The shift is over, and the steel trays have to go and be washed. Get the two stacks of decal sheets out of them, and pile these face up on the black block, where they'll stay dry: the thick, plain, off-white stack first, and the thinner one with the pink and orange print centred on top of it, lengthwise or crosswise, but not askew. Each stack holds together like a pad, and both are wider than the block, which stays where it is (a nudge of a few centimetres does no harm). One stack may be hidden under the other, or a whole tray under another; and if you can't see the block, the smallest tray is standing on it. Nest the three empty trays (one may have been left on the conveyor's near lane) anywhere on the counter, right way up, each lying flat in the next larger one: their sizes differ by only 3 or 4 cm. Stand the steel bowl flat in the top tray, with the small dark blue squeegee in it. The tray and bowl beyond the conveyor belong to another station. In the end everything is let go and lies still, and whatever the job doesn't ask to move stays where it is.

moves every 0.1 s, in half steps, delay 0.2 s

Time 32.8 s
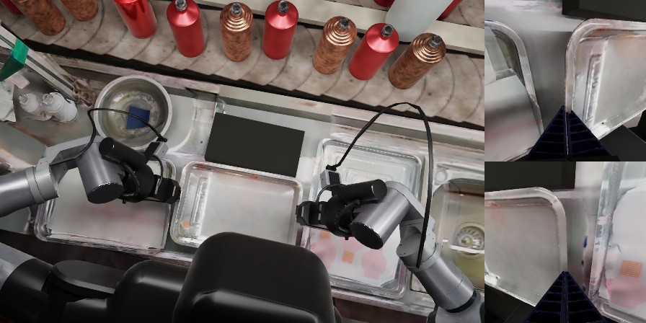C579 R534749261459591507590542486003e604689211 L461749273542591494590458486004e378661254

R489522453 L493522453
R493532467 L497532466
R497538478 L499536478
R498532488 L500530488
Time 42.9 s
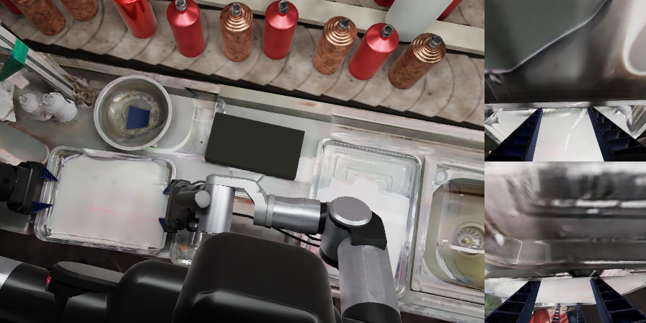C579 R447766275451587506488500401065e550695257 L374766283524597498512500599065e375648249

R492492499e495490509 L512502496
R492494499 L512502496
R492494499 L512502496
R492492499 L512502496
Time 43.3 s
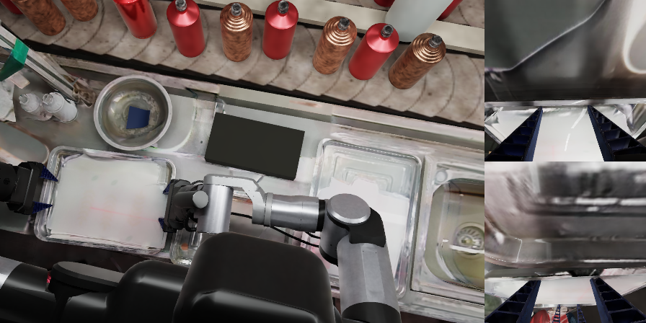C579 R447766275452587506488500401065e550694258 L375765283524597497512500599065e375647248

R492492499 L512502496
R492494499 L512502498
R492494499 L510502498
R486486500 L517498495
R482480501 L526492496
R480446501 L527462494
R478414499 L531434493
R482404503501498506500 L534428499499498494500
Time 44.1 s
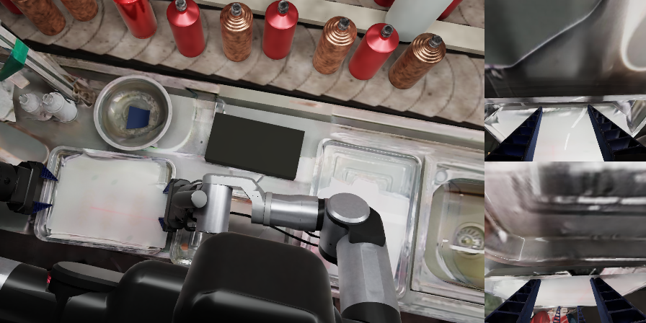C579 R448763275453588506488500401065e550692259 L375762283523597498512500599065e375642248

R490414503501498506500 L540436500499500492500
R503430506501498508500 L553452504499500492500
R513444508501498508500 L564466508497502492500
R526460514501500506500 L575480515497502492500
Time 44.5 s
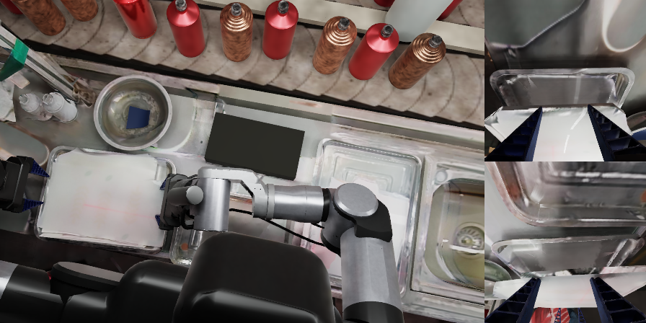C579 R449749276453588505488500401065e553687263 L377748284522598498511499599065e377631247

R531466518501500506500e543480506 L580486518499502492500
R537474519503500506500e549484501 L588492521499504492500
R538478521503500508500 L588496523499504492500
R540482520501500508500 L590500523499504492500
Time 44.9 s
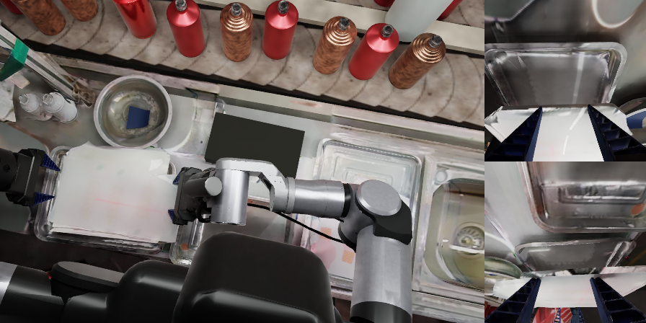C579 R462746280454589506487500401065e563684263 L389745289522598498512500599065e378628248

R540482520501502508500 L590500521499504492500
R540482522501502508500 L590498523499504492500
R540482520501500508500 L590498523499504492500
R540482522501500508500 L590498523499504492500
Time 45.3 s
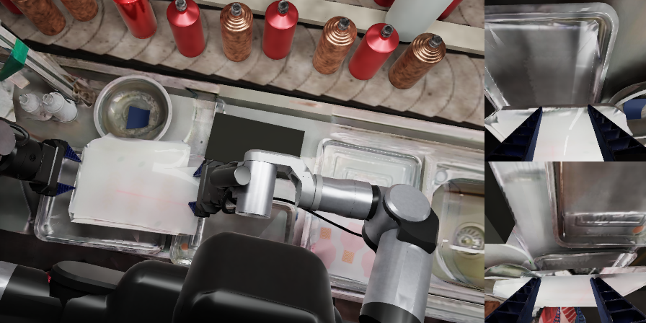C579 R473746284454589506486500401065e573682261 L401745293522597497513500599065e377632249

R540482522501502508500e539502476 L588498523499502494500
R540484524501502508500e537504474 L589496525501502494500
R540484522501502506500 L590494523501504492500
R540484524501502506500 L591494525501504492500
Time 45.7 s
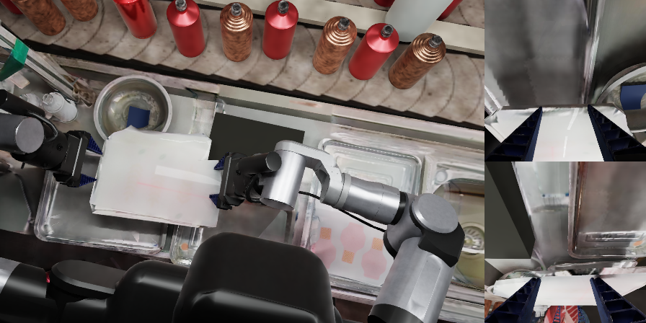C579 R485745289453588507486500401065e582680257 L413746298522597496513501599065e377639252

R540484524501502508500 L591494527501504494500
R542486524503502508500 L591494527501504494500
R540486524503502506500 L591494527501504492500
R540486526501502506500 L591494525501504492500
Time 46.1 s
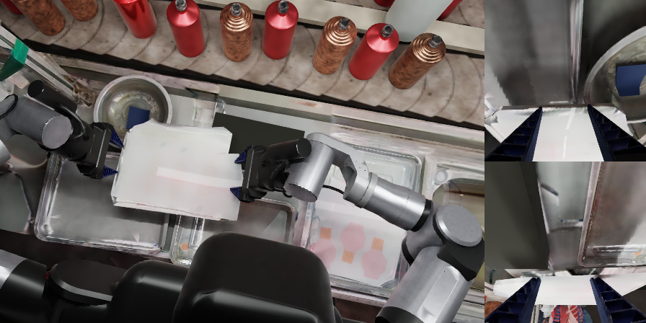C579 R498745293454588507484500401065e590678252 L426746304522598496515501599065e379647257

R538484526501502508500e521500479 L589494525501504492500
R538484526501502508500e519502477 L589494525501504492500
R540484524501502506500 L589494525499502494500
R540486526501502506500 L591492525501502494500
